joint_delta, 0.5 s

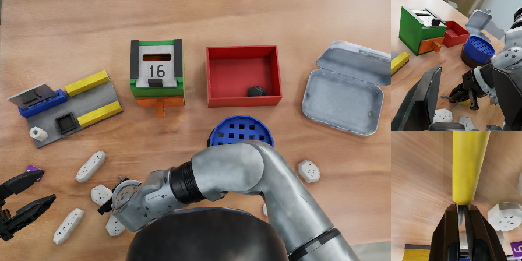R joints -102 8 99 15 -40 -11 58, 177 151 9, 28 24 -93, -64 77 1, 6. L joints 39 63 47 -6 -72 20 -80, 166 248 176, 53 -83 -16, -74 -54 40, 50. Camera 113 16 689, 25 -1 -97, -4 -100 0

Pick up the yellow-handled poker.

R445453436428548484554494 L500500500500500500500499
